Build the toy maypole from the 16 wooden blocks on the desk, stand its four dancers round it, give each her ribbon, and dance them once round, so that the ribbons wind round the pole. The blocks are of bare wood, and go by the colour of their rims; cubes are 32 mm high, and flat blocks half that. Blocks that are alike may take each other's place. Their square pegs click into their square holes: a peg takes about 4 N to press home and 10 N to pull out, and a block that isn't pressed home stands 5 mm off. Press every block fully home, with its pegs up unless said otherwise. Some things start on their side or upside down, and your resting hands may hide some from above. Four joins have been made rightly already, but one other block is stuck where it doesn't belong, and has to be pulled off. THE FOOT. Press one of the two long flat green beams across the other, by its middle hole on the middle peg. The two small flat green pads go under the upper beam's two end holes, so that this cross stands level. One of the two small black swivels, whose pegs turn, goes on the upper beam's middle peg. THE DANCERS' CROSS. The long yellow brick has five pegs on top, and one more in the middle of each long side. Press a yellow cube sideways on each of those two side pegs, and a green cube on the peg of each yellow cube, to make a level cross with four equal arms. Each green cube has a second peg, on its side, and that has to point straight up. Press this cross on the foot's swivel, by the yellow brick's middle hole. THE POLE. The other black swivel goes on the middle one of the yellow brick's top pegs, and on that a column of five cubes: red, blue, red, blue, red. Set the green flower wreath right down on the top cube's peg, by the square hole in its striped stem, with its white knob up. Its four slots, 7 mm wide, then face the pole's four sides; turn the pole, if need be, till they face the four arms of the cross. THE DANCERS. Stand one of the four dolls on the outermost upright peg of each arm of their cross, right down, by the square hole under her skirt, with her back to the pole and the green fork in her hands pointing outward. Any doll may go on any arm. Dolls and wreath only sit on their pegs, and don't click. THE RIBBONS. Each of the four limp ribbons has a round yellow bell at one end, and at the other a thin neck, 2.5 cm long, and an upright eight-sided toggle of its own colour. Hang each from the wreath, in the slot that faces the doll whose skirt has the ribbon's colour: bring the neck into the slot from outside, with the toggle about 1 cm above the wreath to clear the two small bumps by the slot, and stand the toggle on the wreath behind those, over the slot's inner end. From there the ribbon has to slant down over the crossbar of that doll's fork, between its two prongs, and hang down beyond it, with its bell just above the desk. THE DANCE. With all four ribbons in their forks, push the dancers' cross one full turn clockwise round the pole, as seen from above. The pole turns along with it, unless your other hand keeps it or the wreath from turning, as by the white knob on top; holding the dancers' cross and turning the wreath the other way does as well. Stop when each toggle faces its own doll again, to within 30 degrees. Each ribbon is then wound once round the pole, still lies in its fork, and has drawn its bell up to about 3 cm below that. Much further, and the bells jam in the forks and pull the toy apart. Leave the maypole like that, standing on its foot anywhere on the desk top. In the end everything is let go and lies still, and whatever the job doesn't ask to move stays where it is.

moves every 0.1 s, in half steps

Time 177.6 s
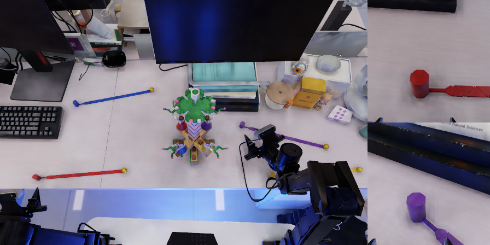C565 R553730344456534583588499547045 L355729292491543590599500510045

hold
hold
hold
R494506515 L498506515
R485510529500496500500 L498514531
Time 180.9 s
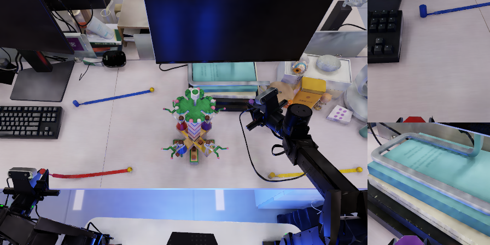C565 R547695360446533578582498558018 L377706303505543590600503493018

R501378494496482500490 L617392502501528494490
R501382491494482499490 L620390506501530494490
R499384490496480500490 L620390508500530493490
R498396487496480500490 L619390510500532493490
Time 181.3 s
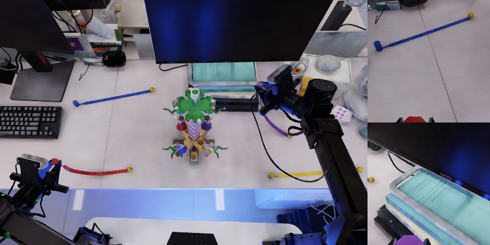C565 R548669360439533572576498565018 L399684305522543587596504473018

R499404486496478500490 L616392512500530493490
R499426486496478500490 L610398518498528492490
R498444483496478500490 L603402521497528494490
R497464482496478500490 L592410529497528494490
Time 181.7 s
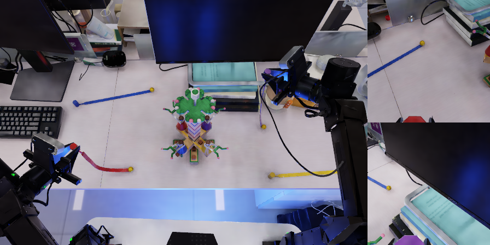C565 R549654358431534564567498574018 L421663309542542580588503452018

R497476482496476500490 L585416534496528495490
R492494486497476501490 L573428541498526496490
R489504487497476501490 L566440546498526499490
R481498493499478502490 L555456553500528500490
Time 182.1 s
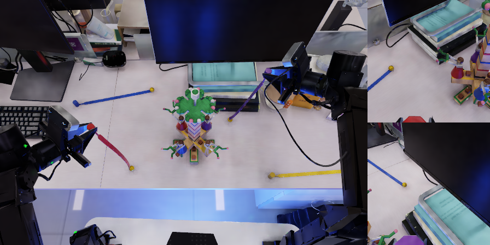C565 R548652357424535554558499582018 L436650317559543569576501435018

R472488497502476501490 L548466561500530500490
R453482505502476501490 L544480570500530500490
R439484508499476502490 L545488577503532499490
R427488513498478503490 L552494589504534500490
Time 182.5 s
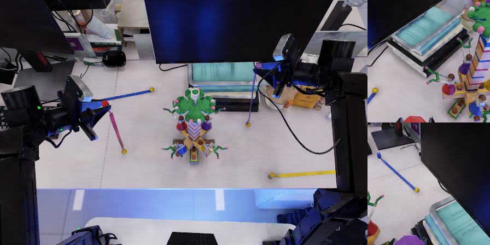C565 R539649359418535544547498588018 L444648333571544555562499422018

R422490514498478503490 L559494597507534500490
R422490510498480503490 L567496600505532499490
R426494503496480502490 L570496597505532499490
R437498489497482501490 L576498580504530498490
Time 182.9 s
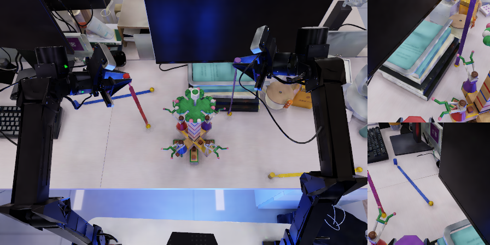C565 R525647362413535534536498593018 L456649354580544541545500411018

R446502477497482501490 L577500562501530498490
R458504468499484502490 L577498534501528498490
R468508463499484502490 L573500510501526498490
R475510464501484503490 L567496488501524498490
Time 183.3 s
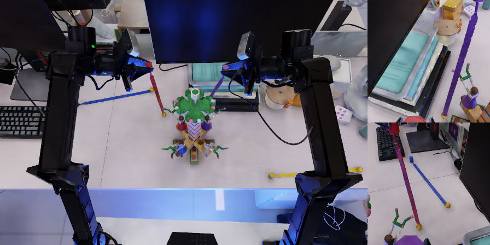C565 R518650357410536526528500596018 L471650362586544528530501405018

R476506462502484504490 L562494474501524498490
R474510469502484504490 L555494463499522497490
R476514474502486504490 L551494456499520497490
R478510478502490504490 L544494456499512497490
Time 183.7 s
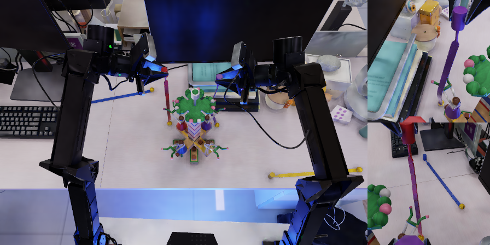C565 R514654352409536519521501598018 L481651356588544516518499402018

R481500482504494505490 L539496458501506498490
R486486485505496503490 L528496465506502497490
R491482488 L521502473506500497490
R494488490 L510500487
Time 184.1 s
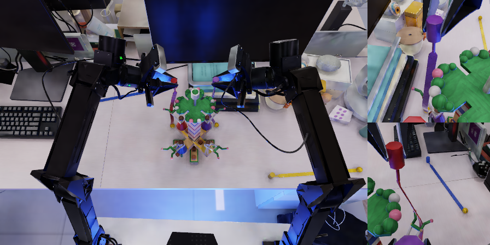C565 R512654351408535519519499598018 L487653350589543514516499401018

R497492494 L502492497
R499492495 L498490499
R499494495 L499490497
R498494496 L499490497
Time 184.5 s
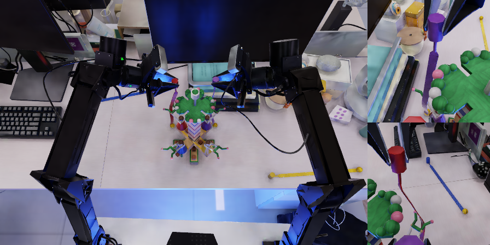C565 R511653350408535519520499598018 L488653350589543514516500401018

R498496496 L498490496
R498496496 L499492497
R498498496 L499494497
hold
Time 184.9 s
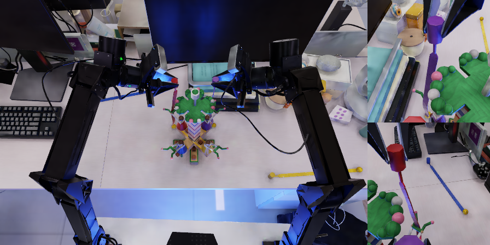C565 R511653350408535519519499598018 L487652349589543515516501401018

hold
hold
hold
hold
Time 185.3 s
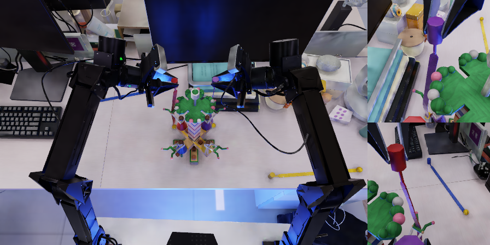C565 R511653350408535518519499598018 L487652349589543515516501401018

hold
hold
hold
hold
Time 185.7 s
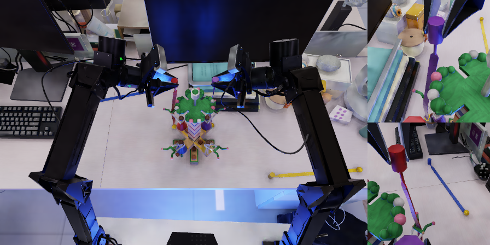C565 R511653350408535518519499598018 L487652349589543515516501401018

hold
R500498504
R499496506
R496494514500502500490
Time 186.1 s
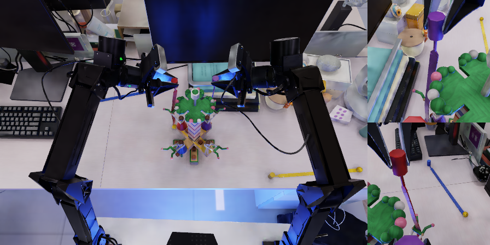C565 R511651350408534518519498598018 L487652349589543515516501401018

R493496519
R494498522497504501490
R498500522498506499490
R502498529498510499490
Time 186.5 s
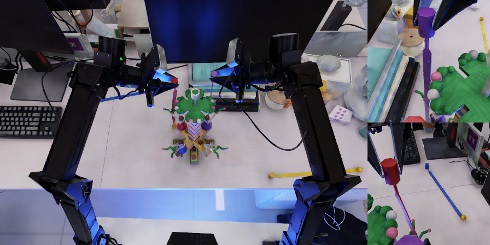C565 R510649353408534519520499598018 L487652349589543515516501401018

R502498536499510497490
R503496541501512498490
R505498542499514497490
R511498544499516497490
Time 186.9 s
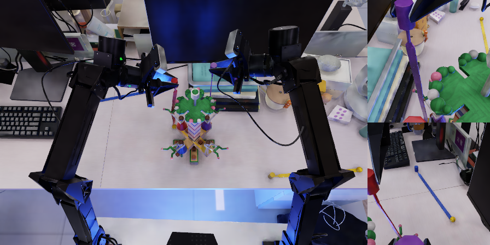C565 R510647359409533525526499597018 L487652349589543515516501401018

R516498544499516497490
R523502539498518499490
R529506538497518498490
R532502533499518497490
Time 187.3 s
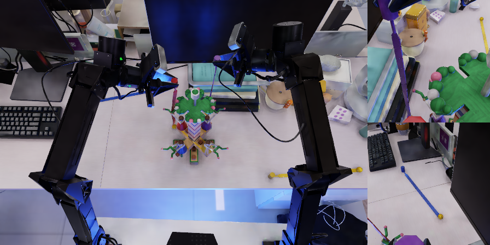C565 R513646364412534532534500594018 L487652349589543515516501401018

R532500524501516498490
R532504517501514498490
R534496509504512498490
R527494502505508499490
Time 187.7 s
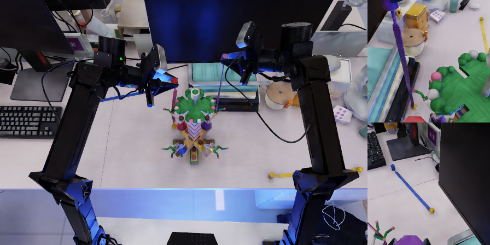C565 R519647365414535537540501592018 L487652349589543515516501401018

R518498497504504498490
R512500491
R509502484503498499490
R507500481505494499490
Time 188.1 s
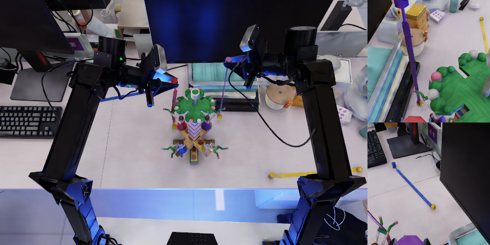C565 R521647362414535537540501592018 L487652349589543515516501401018

R503500479505492499490
R492504474503490499490
R482508471503486499490
R475512471503484499490
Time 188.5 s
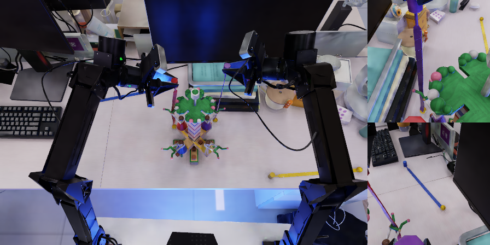C565 R518648357411534531533500594018 L487652349589543515516501401018

R475514471503484499490
R479512476501488498490
R482508480503488499490
R484508484503490499490
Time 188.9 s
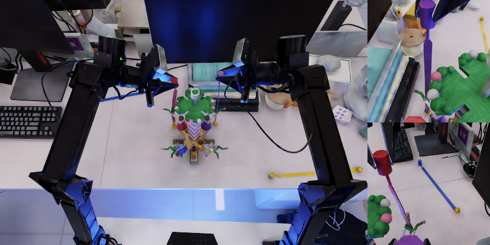C565 R514650353409535524525500597018 L487652349589543515516501401018

R487510487503492499490
R488510488501492498490
R488510488503492499490
R491510492
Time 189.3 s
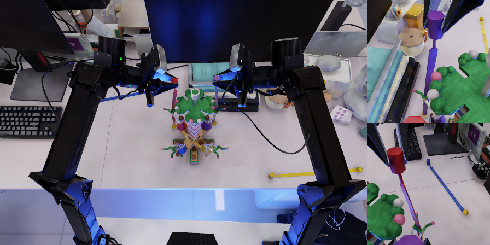C565 R512652350408535518520500598018 L487652349589543515516501401018

R494508499
hold
hold
hold
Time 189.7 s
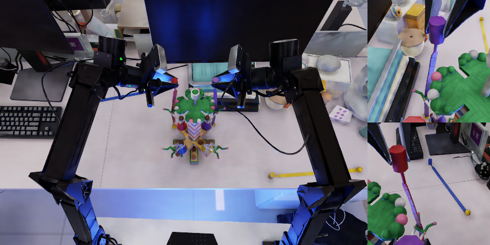C565 R511652349408535518519500598018 L487652349589543515516501401018

hold
hold
hold
hold
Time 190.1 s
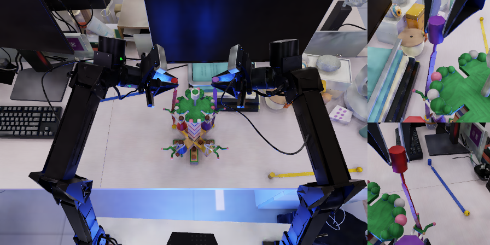C565 R511652350408534518519499598018 L487652349589543515516501401018

hold
hold
L506502494
L509502489
L515500483
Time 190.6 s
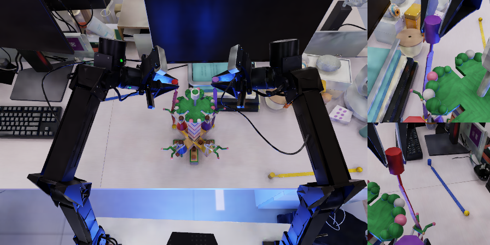C565 R511652350408534518519499598018 L488653348589542515516500401018

L522500478
L525500478
L523500481
L522502483
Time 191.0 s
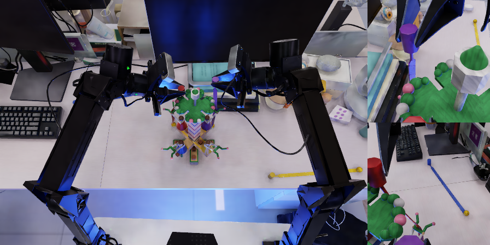C565 R511652350408535518519499598018 L493652342589542514516500401018

L521502484
L516502489
L510500494
L505504503
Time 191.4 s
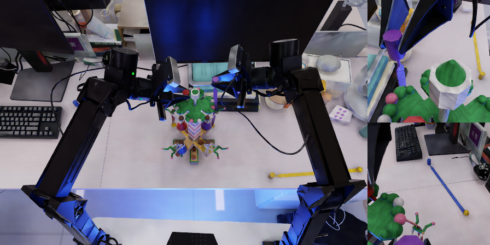C565 R511652350408535518519499598018 L495653340589542514516500401018

L501506505
L501510505
L501512505
L501508505
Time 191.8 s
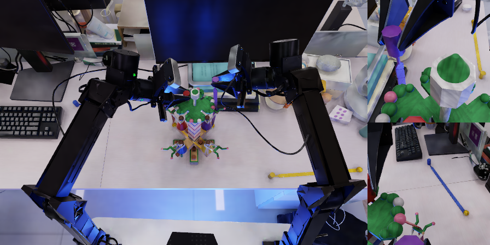C565 R511652350408535518519499598018 L496654340589542514516500401018

L501506505
L501504505
L501502505
L501502503
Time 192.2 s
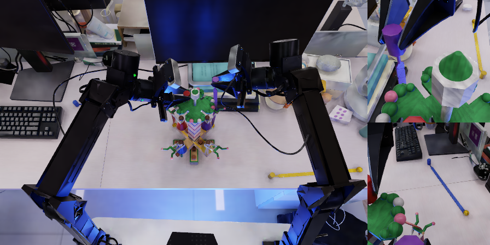C565 R511652350408535518519499598018 L496655340589542515516500401018

L501502503
L501502503
hold
hold
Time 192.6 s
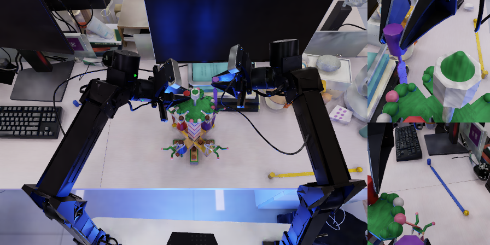C565 R511652350408535518519499598018 L496655340589543515516501401018

hold
hold
hold
R494500494 L500500500500500500525
R488502488 L500500500500500500525
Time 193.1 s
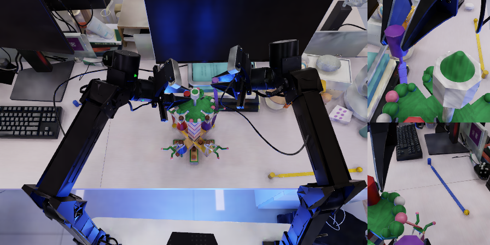C565 R511653349408535518519499598018 L496655340589543515517501401031

R478500482 L500500500500500500517
R473496479
R472496477 L487494499
R475496479 L474490496
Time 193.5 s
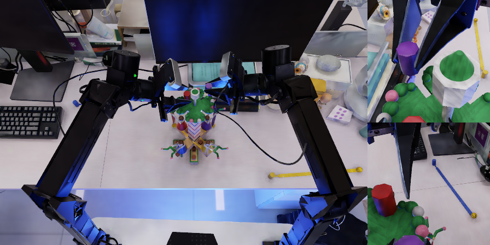C565 R506653345408535518519499598018 L495655340589543516517501401041

R477496480 L455478490
R477498480 L443470487
R482496483 L454476487
R489496491 L472488488
